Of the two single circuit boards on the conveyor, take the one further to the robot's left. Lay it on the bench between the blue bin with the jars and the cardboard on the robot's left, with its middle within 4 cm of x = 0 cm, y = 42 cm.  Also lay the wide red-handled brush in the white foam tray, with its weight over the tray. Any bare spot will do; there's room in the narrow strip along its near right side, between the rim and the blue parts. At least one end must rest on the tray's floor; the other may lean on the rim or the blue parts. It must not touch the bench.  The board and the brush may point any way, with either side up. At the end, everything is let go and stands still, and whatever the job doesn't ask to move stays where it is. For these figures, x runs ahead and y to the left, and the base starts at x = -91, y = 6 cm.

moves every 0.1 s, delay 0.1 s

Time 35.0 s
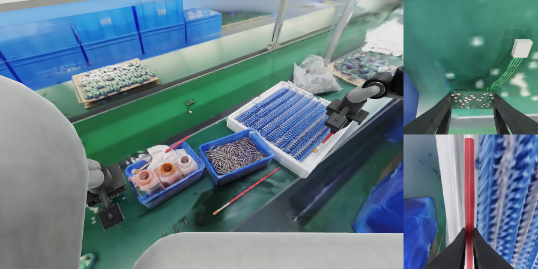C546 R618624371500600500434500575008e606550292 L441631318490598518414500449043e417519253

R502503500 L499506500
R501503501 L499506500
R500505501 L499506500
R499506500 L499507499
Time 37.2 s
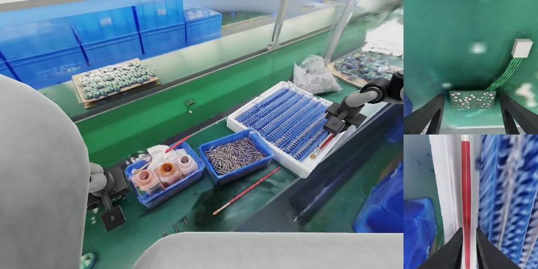C546 R618627372500600500434500576014e604552293 L441636318490598518414500449059e417522256

R501497499 L500496500
R501493499 L500493500
R500488500500500501506 L500487500
R502484501501500500506 L499484500
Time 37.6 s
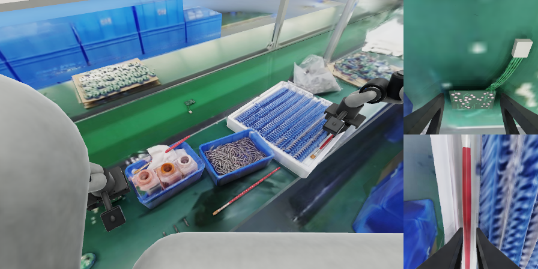C546 R617627371499600499434500575014e604551293 L440635318490598518414500449059e417521255

R503485502501500499505 L500486499
R504482503502500499511 L500487498
R503481503501500500510 L501486498
R502480503501500500506 L501482499
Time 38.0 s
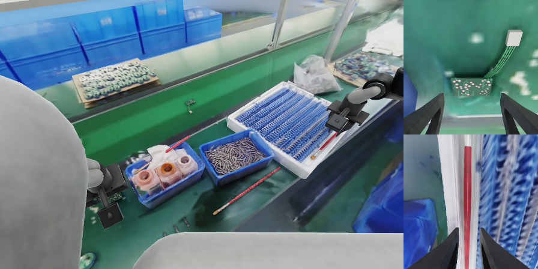C546 R618622370500600498434501575027e606549292 L441630318490598518414501449060e417518253

R499481503 L499484499
R500483502 L499483500
R501481502 L499483499
R500480503 L500481500
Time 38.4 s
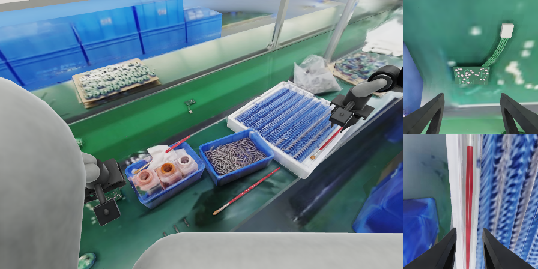C546 R618617370500600498434501575028e607546291 L441625318491598518414501449060e418516250

R500483504 L499485500
R500490503 L500491500
R499495502 L500496499
R499497502e499494501 L501497499
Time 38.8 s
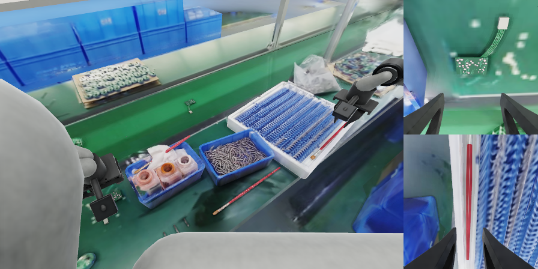C546 R618614370500600499434501575028e608544291 L440622318490598518414501449060e418514248

R499497502 L501497499
R499495504 L501497499
R498495504 L501497499
R499497503 L500498500
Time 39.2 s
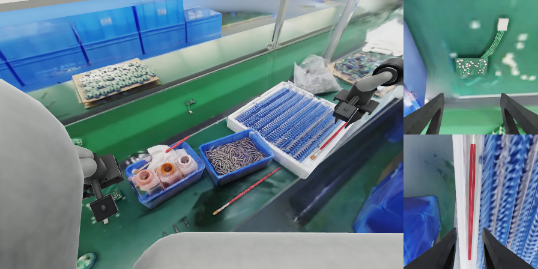C546 R619614370501600498434502575028e608543291 L441621318490598518414501449060e418514248

R499498502
R499498502
hold
hold
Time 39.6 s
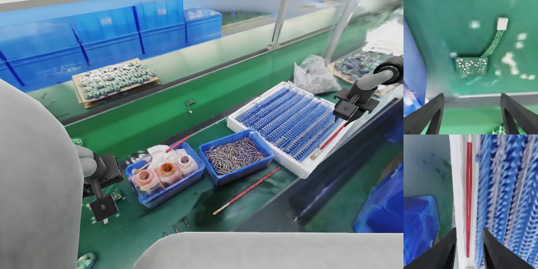C546 R619613371500600499434501575028e608543291 L440621318490598518414500449060e418514248

hold
hold
hold
hold
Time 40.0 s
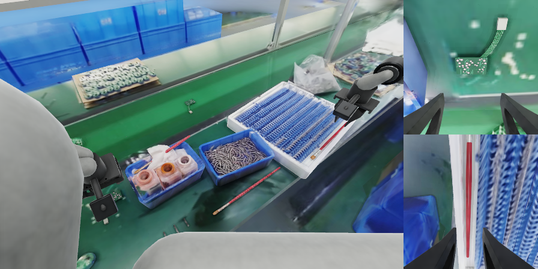C546 R618613371500600499434501575028e608543291 L440621318490598518414500449060e418514248

hold
hold
hold
hold
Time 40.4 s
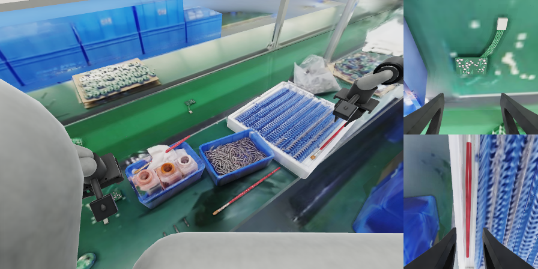C546 R618613371500600499434501575028e608543291 L440621318490598518414500449060e418514248

hold
hold
hold
hold
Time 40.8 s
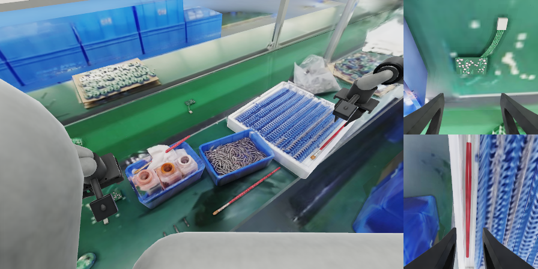C546 R618613371500600499434501575028e608543291 L440621318490598518414500449060e418514248

done
